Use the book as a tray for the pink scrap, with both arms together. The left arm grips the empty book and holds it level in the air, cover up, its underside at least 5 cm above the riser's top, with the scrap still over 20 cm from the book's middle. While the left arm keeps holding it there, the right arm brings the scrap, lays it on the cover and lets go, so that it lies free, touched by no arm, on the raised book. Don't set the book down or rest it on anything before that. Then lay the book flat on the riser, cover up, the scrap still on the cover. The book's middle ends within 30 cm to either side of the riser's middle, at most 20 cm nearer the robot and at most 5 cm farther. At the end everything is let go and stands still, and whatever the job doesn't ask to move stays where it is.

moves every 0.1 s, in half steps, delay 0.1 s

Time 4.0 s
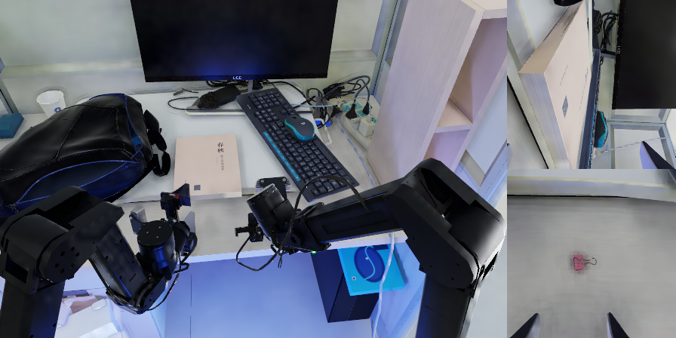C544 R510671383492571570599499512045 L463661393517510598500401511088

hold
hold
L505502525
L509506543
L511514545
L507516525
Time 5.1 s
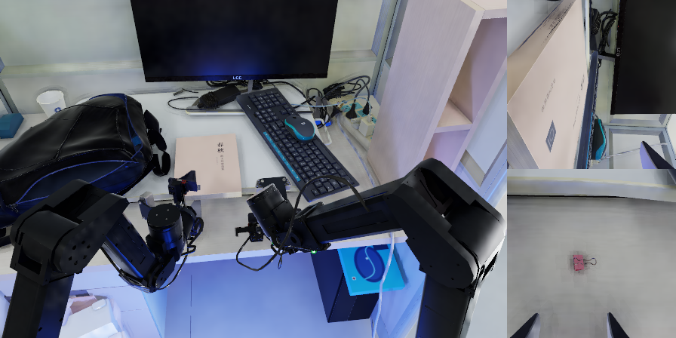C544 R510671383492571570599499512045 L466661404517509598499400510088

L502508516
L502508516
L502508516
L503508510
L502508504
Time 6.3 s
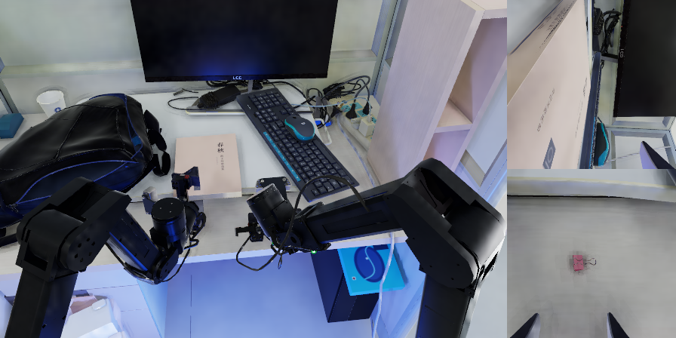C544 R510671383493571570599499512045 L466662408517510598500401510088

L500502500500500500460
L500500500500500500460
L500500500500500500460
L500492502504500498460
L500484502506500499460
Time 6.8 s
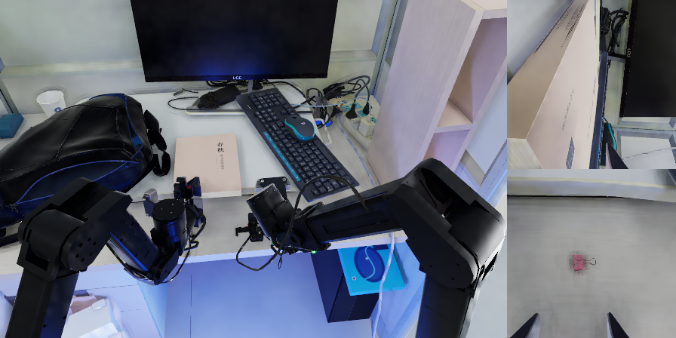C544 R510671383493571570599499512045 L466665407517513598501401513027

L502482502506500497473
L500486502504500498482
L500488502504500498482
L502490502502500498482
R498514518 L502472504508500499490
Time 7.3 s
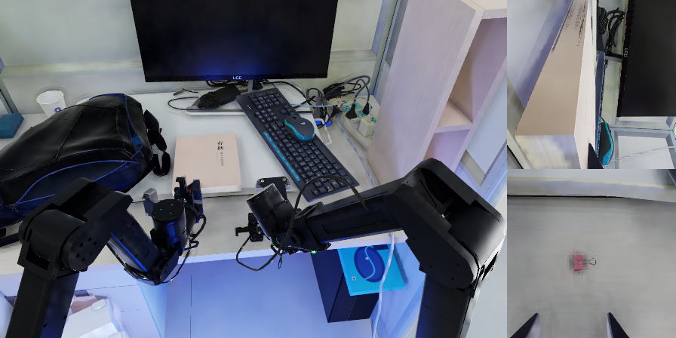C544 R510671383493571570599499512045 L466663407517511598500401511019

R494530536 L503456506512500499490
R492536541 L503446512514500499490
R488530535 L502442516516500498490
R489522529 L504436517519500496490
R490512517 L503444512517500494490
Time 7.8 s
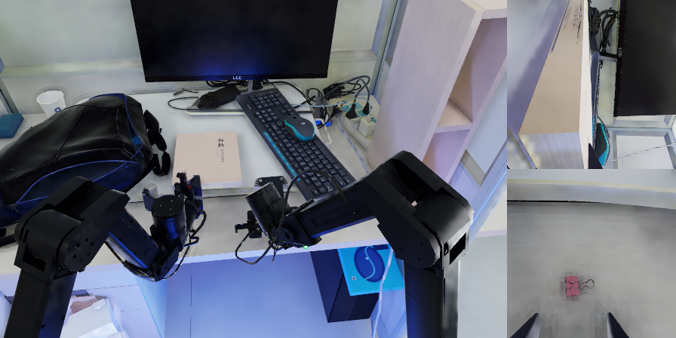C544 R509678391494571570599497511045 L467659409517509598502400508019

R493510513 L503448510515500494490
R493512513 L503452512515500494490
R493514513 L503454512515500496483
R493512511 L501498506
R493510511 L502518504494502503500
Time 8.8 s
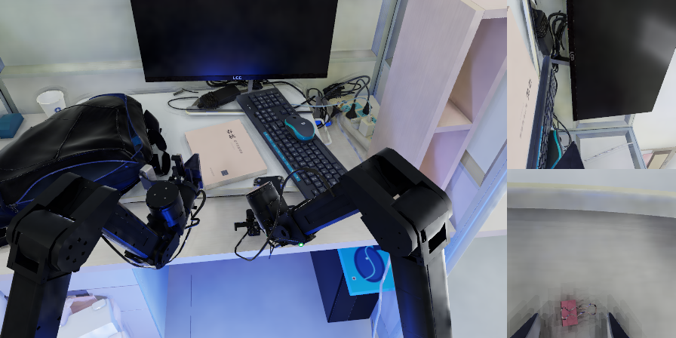C544 R509682395494571570599497511045 L467644412516491598496400492000

L500520500494500503500
R498470498498488500500 L497526506487498505540
R499440494498476500500 L495530510483498506540
R497424494498470502500 L493524513483498504540
R499434508496470500500 L493518513486498503540
R500442522492468497500 L495518512486498503540
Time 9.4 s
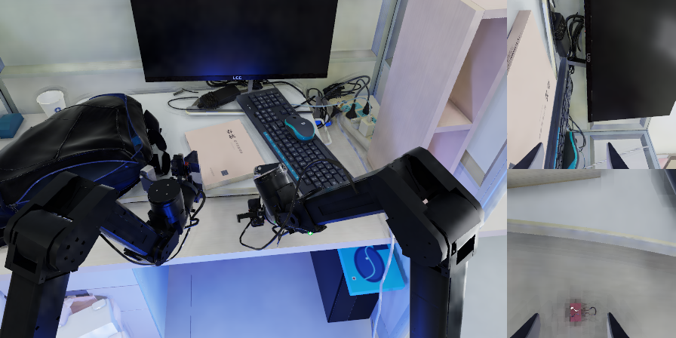C544 R509671395485571569597498523045 L466649414516500599499400500051

R497442530494468497500 L495520510486498503529
R496454542494468497500 L495520508484498502513
R495466552494466497500 L495520508484496502500
R494476554494466499500 L495520508486496503500
R494488556492466497500 L495522506486496503500
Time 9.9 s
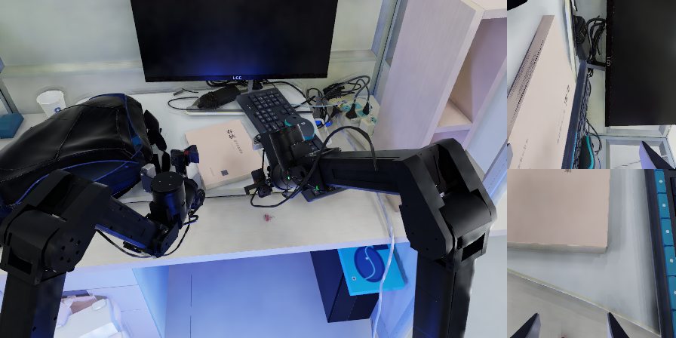C544 R509658409470574561588497547045 L465653416514512598502401512087

R493494562492466497500 L496522504484498502500
R492498553494468499500 L496520504486498503500
R495502530494478501500 L498514504490498501500
R492502523496480502500 L498512502492498501500
R491504525496480502500 L498512500492496501500
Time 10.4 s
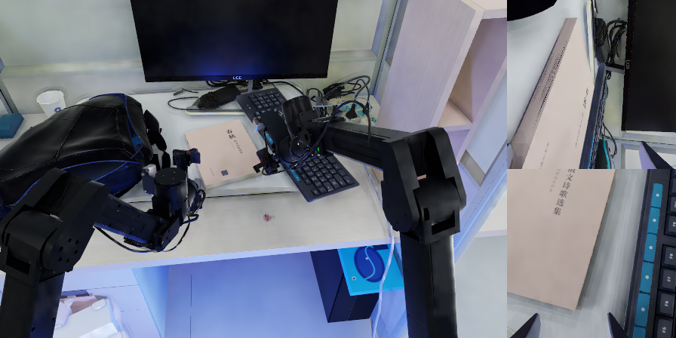C544 R509657422461576552578498562045 L465657417513521597504402521087

R493504525496482502500 L498510500492496501500
R496504520496486502500 L498508502494498499500
R495502513498488502500 L498506502494498499500
R493500509498488502500 L498506500
R493500509498490502500 L498506500
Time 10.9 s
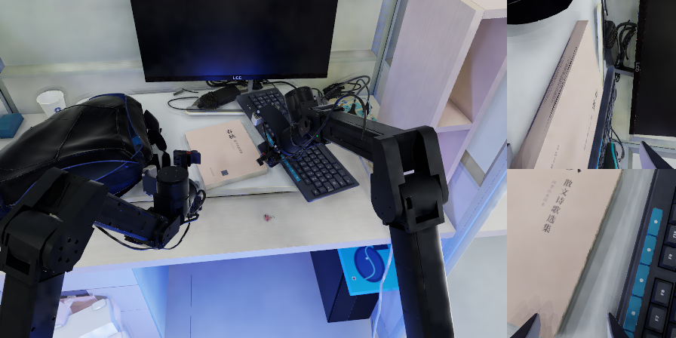C544 R509658428457577547573498569045 L465659417512525596505403525087

R495500510498490502500 L498506500496498500500
R495502510498490504500 L498506500
R493500507498490504500 L498508500
R494500501498494504500 L498508500
R494498497 L498506500
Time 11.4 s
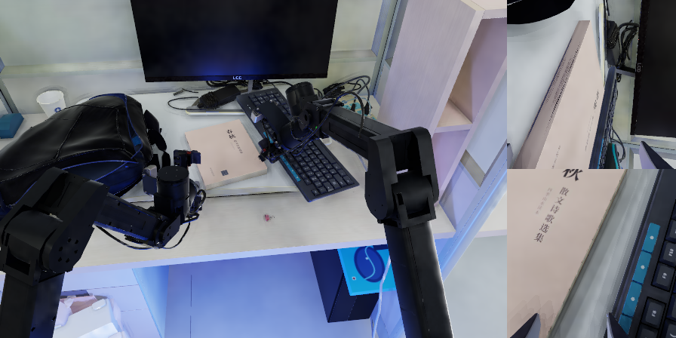C544 R509659431455577545570498572045 L465659417512526596505403525087

R492498495 L496506500
R494498495 L496508500
R494498495 L498506500
R494498495 L498506500
R494498497 L498506498
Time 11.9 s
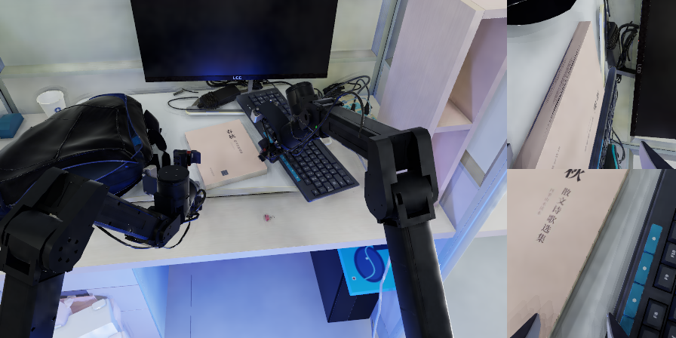C544 R509658431455577544569499572045 L465659417511526596504403526087

L498506498
L498506498
L498506498
L498504498
L498504500
L498504498
L500504498
L500504498
L500504500
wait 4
R500512500500500500460 L502494500
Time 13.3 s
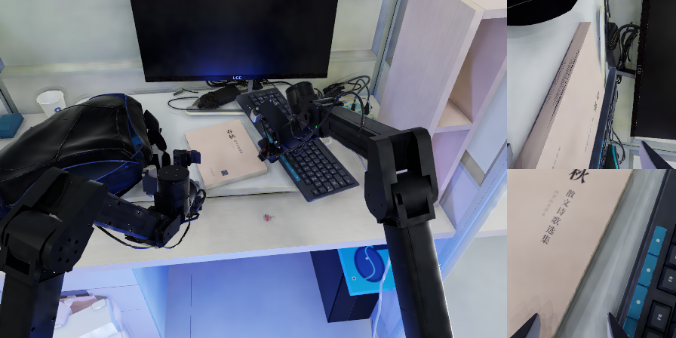C544 R508658431454577544569500573045 L464659417511526596504403526087

R498522500500500500460 L504484502502500500500
R498530500500500500471 L504484504
R498532500500500500492 L506484505
R496530500 L510484505
R496528500 L512484505
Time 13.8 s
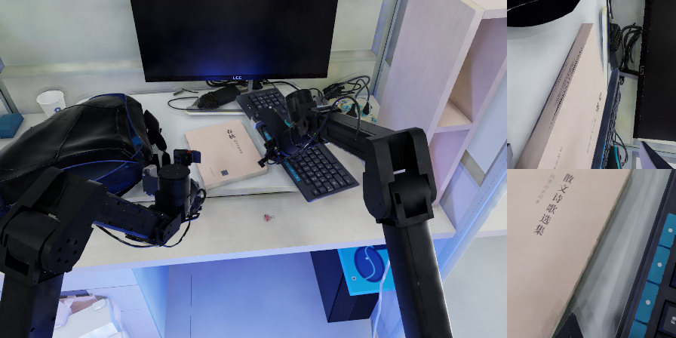C544 R508664430454577543569500573000 L464659417510528596505404527087

R488516497 L517484508
R480506496 L523482510504504496500
R484500496 L519482508504504496500
R485500494 L517484508506502497500
R479500492 L519482510506502497500
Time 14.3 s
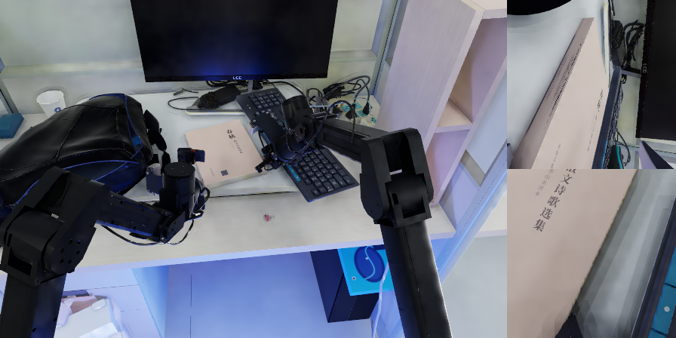C544 R507667430454577544569499572000 L466659418510529595506404528087

R475500489 L523482510507502495500
R469500487 L523484510507502495500
R465498484500496504500 L527482509507504495500
R465498484498494504500 L528484505507508495500
R466496482497492506500 L528484503507510495500
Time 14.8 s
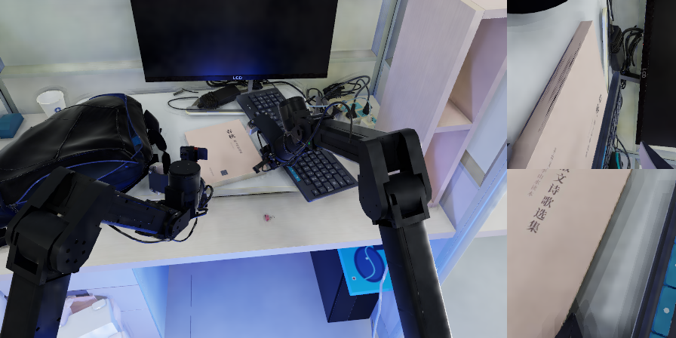C544 R507667431458578546571497570000 L467659419506529596506404528087

R466496482497490506500 L530482503507510495500
R466498482497490508500 L530482503507510495500
R466498482497490508500 L530484503507512493500
R466498482497490508500 L528484503507512493500
R468498482497490508500 L528484503507512493500
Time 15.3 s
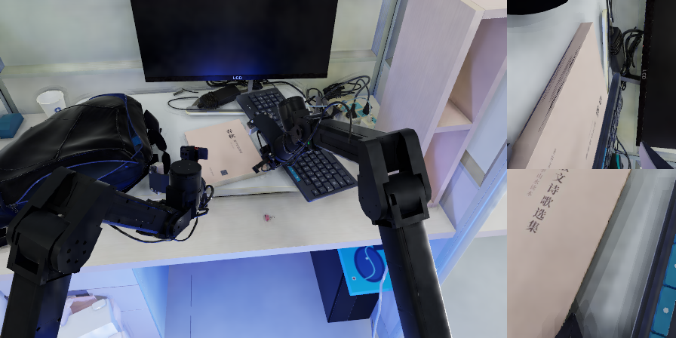C544 R507667431458578546571497570000 L467659420505529596506404528087

R468498482497492508500 L528484501507512493500
R470498483497492506500 L530486501505512494500
R470496483497490506500 L530484501505512494500
R473496485497490506500 L530486499505512494500
R473496485497492506500 L532486499505514492500
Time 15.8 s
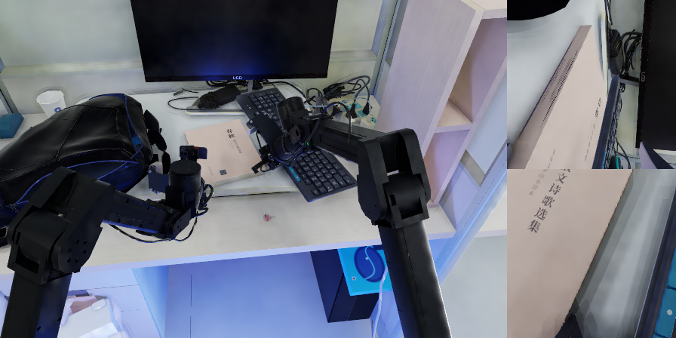C544 R506667431458578547571497570000 L466659420504528596506404528087

R473498485497492506500 L532486499505514492500
R473498485497492506500 L532486499505514492500
R473496485497492506500 L532486499505514492500
R473496485497492506500 L532486499505514492500
R473498485497492506500 L532486499505514492500
R473498485497492506500 L532486499505514492500
R473496485497492506500 L532486499505514492500
R473496485497492506500 L532486499505514492500
R477496471497492506500 L534482487505514492500
R478496457497492506500 L535478476505514492500
R479496448495490506500 L538480466505514494500
R483496450495492506500 L540482464505514494500
R482496464497492506500 L541480474505512492500
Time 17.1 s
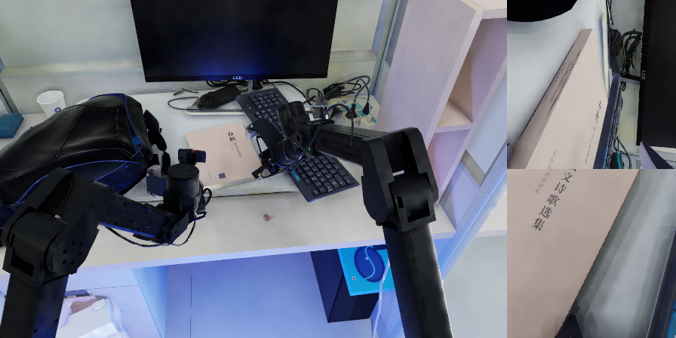C544 R506667426458578546571497570000 L466659417504528596507404528087

R481494466497492506500 L541480476505512492500
R482494464497492506500 L539480476505512490500
R482496462495492506500 L539480476505512490500
R479496472495492506500 L536480482505512490500
R479496472495492506500 L536478484505512490500
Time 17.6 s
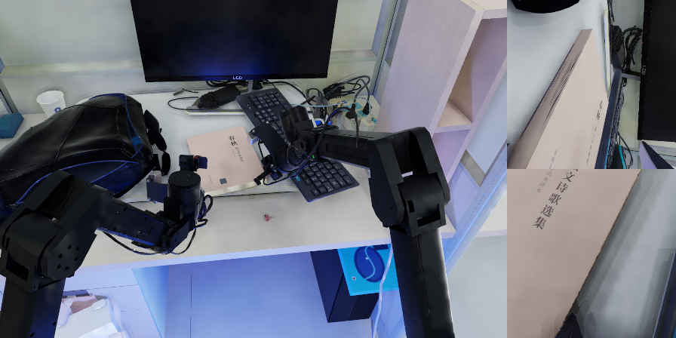C544 R507667421458578547571496570000 L467659412504528596507404528088

R479496468495492506500 L536478482505512490500
R479494468497492506500 L538478480505512490500
R481494468497492506500 L538478480505512490500
R481496470495492506500 L536476484505512490500
R478496476495492506500 L535474490505510490500
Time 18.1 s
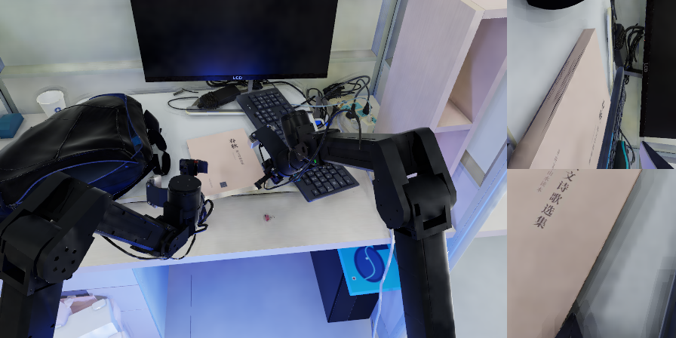C544 R507667418458578547571496570000 L467660409505529596508404529088

R478496480495492506500 L535474494507510491500
R480496482495492506500 L535474494507510489500
R478496482495492506500 L535474496507512489500
R478496482495492506500 L535474496507512489500
R478496482495492506500 L535474496507512489500
R480496482495492506500 L535474496507512489500
R480496482495492506500 L535474496507512489500
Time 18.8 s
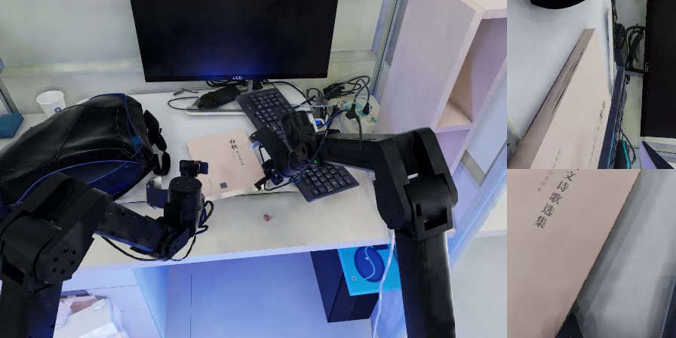C544 R508667418458578547571496570000 L467660409504529596508405529088

R478496482495492508500 L535474496505512490500
R478496482495492508500 L535476496505512490500
R478496482495492506500 L533476495505512490500
R478494482497492506500 L532474497507512489500
R478494482497492506500 L532476497507512489500
R500500500500500500500 L500500500500500500500
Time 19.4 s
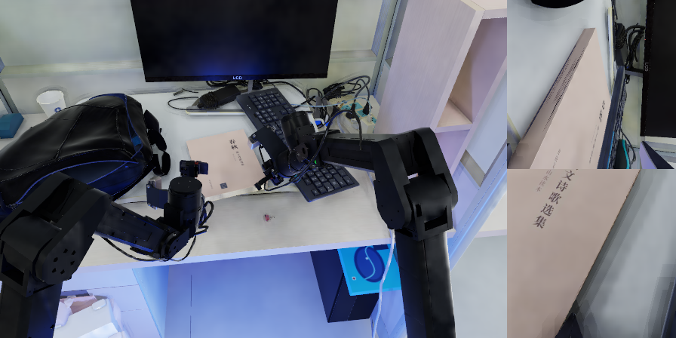C544 R508667417458578547571496570000 L467660409504529596508405529088

hold
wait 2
R508484477502514502500 L497496474508504497500
R519468454504530504500 L490494447515508494500
R522466444506538503500 L500492442519510494500
R525476458506538503500 L507486454519506494500
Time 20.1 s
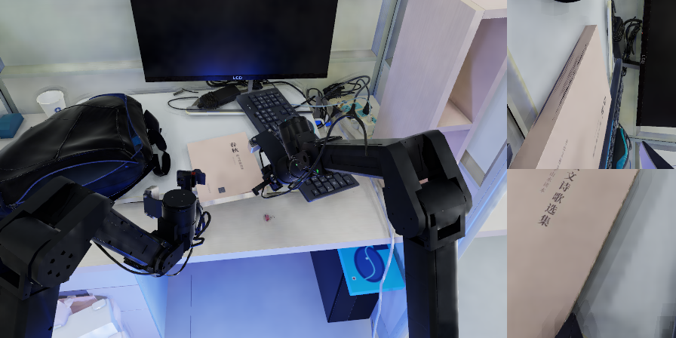C544 R505663407458576549576500565000 L471661400515523596506403523088

R542488480508542497500 L485488470516494498500
R555492510509538493500 L469494489510486501500
R554492518511534491500 L472500499508486503500
R551496511509532491500 L478506502508486505500
R548498507509532491500 L480510500506486505500
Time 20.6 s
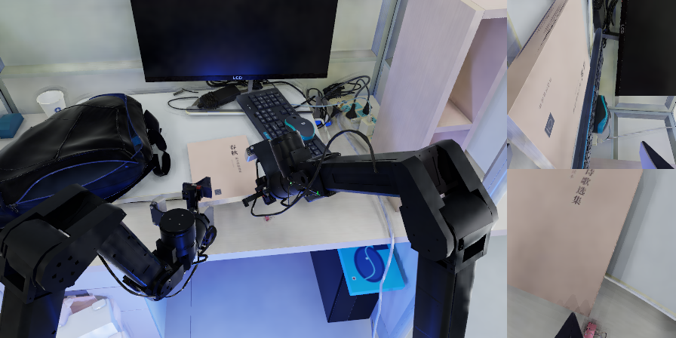C544 R504663398463576554584502555000 L476658394522513597502401513088

R549496513511532491500 L476508501504484504500
R548496517511530491500 L471506505504484504500
R548494517511528491500 L469508507504484504500
R548494517509528491500 L471508507504484504500
R548494517511530491500 L473506507504484504500
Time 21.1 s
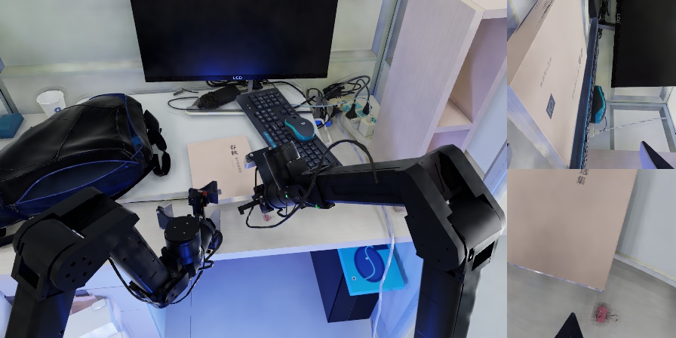C544 R504664394466575556587503549000 L479659393524510596501401510088

R550494521511526491500 L469504509504482504500
R549492527509524491500 L463506510502480504500
R551490532509522491500 L459506512499480506500
R551490532509520489500 L459506512499482506500
R549490531509520489500 L459506512499482506500
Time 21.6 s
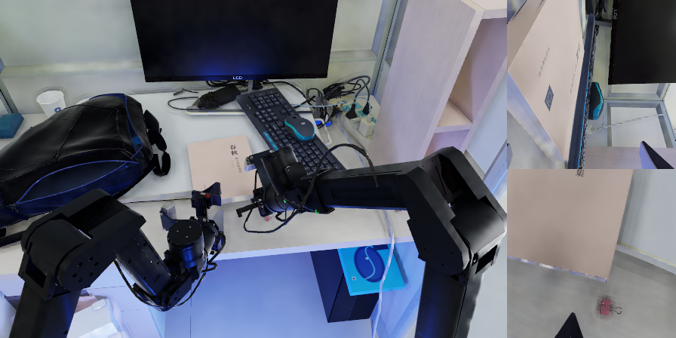C544 R504664393468575558589503546000 L480659392525508597500400508088

R549492531509520489500 L459506512499482506500
R540492524509516491500 L467506509500486504500
R526494517507512495500 L479504506500490502500
R513496507504506496500 L490502503
R508502503 L494502501
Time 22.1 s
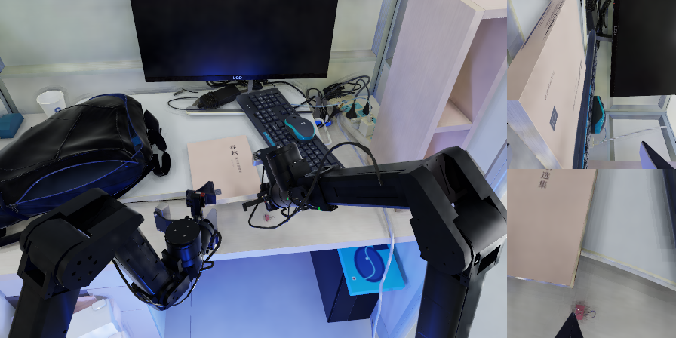C544 R509663396476574563592498539000 L476659393517509598502400508088

R506502503
R504500502
hold
hold
hold
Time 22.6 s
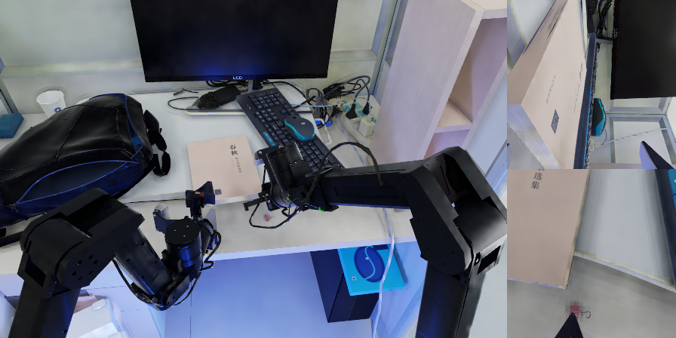C544 R510663396477574564593497538000 L475660393517509598502400508088

R502508480500510502540 L502508504498500498500
R502516462502520502540 L501516508497500494500
R498520458502524504532 L506514523497500494500
R497518468504522504512 L507504533
R501514476504520504500 L509500533
R499506488502512502500 L508504519
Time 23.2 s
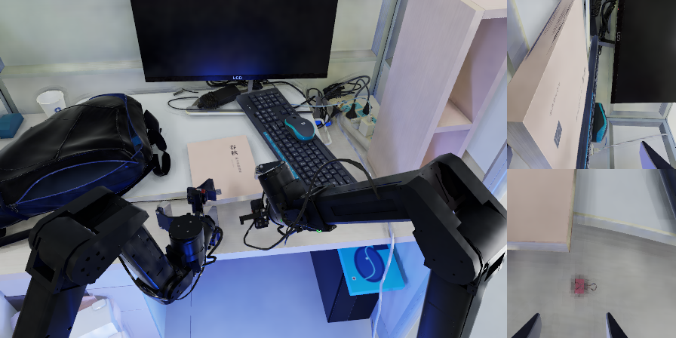C544 R510667388486573567597497524043 L476661399516509598499400509088

R499506492502510502500 L508506515
R499508490502510502500 L508504515
R497512488502510502500 L508504517
R499514490500510500500 L506504515
R499514490500508500500 L506504515
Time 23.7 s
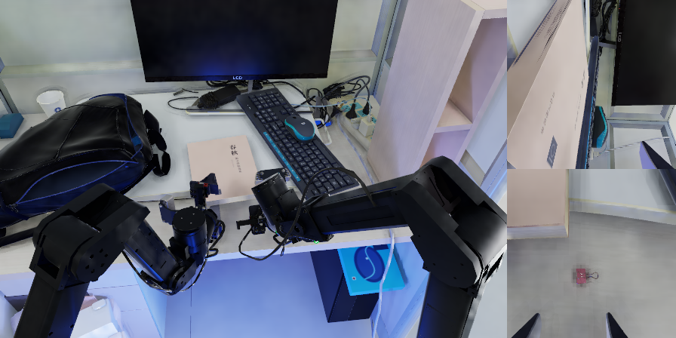C544 R509668386489571569599499517043 L477662402516509598499400509088

R499516488500508500500 L506502515
R499514490500508500500 L509502513
R501510494 L507504507
R502506498 L506504503
R502506498 L504502500
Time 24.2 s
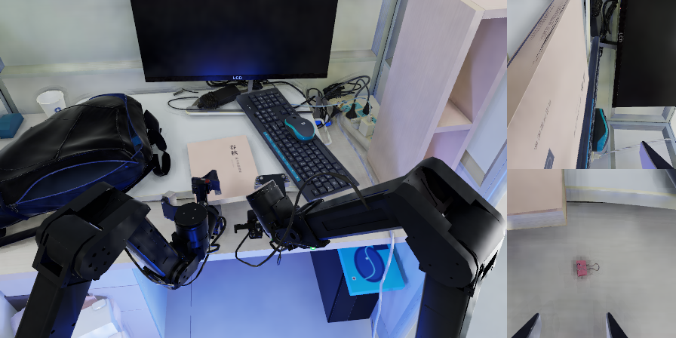C544 R509670384492571570599499513043 L477662405516509598500400509088

R502506498 L504500500
R500504498 L504502500
L504500500
hold
hold
